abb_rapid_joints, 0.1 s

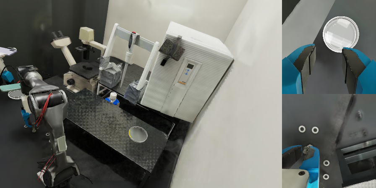R joints 68 99 -83 -1 65 136, 157 61 57, 5 10 -99, 91 -42 0, 16. L joints 22 67 -64 3 69 132, 250 383 97, 27 13 -95, 39 -92 -1, 44. Camera -242 -525 782, 82 19 -54, 38 -88 27
T_ROB_R: MoveAbsJ [67.7,99.4,-82.7,-1.1,65.2,135.8], vmax, fine, tool0;
T_ROB_R: g_MoveTo 16.3;
T_ROB_L: MoveAbsJ [22.5,67.1,-63.6,3.3,69.1,132.4], vmax, fine, tool0;
T_ROB_L: g_MoveTo 44.3;

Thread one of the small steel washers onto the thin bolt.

T_ROB_R: MoveAbsJ [67.6,99.9,-81.3,-1.2,64.3,135.8], vmax, fine, tool0;
T_ROB_R: g_MoveTo 2.1;
T_ROB_L: g_MoveTo 43.9;
